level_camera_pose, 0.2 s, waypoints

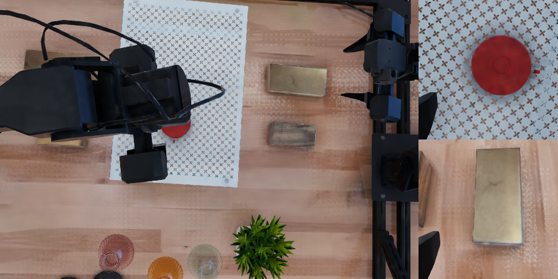R 321 732 175, -58 81 4, 7 0 100, 79. L -28 646 76, 35 94 4, 11 0 -99, 78. Camera 846, 8 99 7, 100 -8 0
R580683294442581504507500600079 L493661269535594504511500401078

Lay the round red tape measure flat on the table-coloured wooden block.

R580683294442581504507500600080 L496661268533594505512501401080
